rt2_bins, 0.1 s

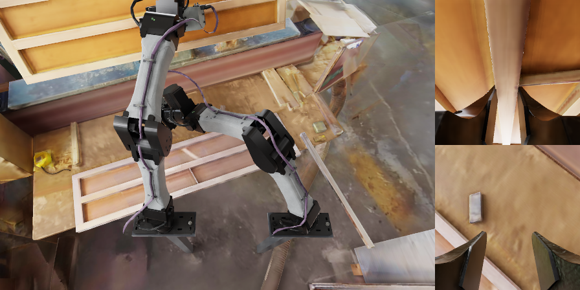R 358 263 109, 40 74 -54, 88 -47 1, 57. L 517 248 412, 85 30 -44, -42 -13 -90, 24. Camera -157 48 856, 48 0 -88, 1 -100 0

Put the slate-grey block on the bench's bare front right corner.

0 125 139 127 128 128 131 88 128 128 128 128 128 128 255
